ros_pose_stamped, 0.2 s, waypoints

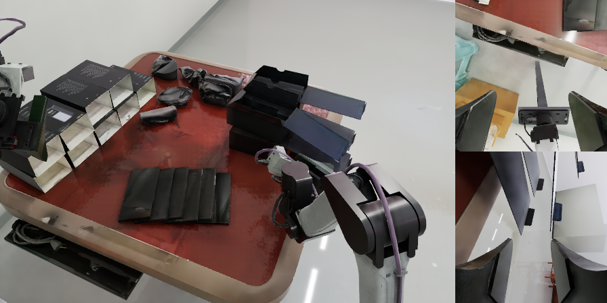R 469 -268 84, 92 -35 -18, 2 -41 91, 46. L 275 354 311, 47 -1 -88, -1 -100 0, 86. Camera -153 -63 772, 70 5 -71, 7 -100 0
right_pose: {position: {x: 0.4693, y: -0.2680, z: 0.0842}, orientation: {x: 0.704, y: 0.308, z: 0.457, w: 0.448}}
right_gripper: {position: 0.0458}
left_pose: {position: {x: 0.2751, y: 0.3540, z: 0.3109}, orientation: {x: 0.970, y: -0.007, z: 0.243, w: 0.001}}
left_gripper: {position: 0.0865}

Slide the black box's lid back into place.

right_pose: {position: {x: 0.4811, y: -0.2615, z: 0.1102}, orientation: {x: 0.635, y: 0.307, z: 0.488, w: 0.514}}
right_gripper: {position: 0.0445}
left_pose: {position: {x: 0.2752, y: 0.3540, z: 0.3109}, orientation: {x: 0.970, y: -0.007, z: 0.243, w: 0.001}}
left_gripper: {position: 0.0870}
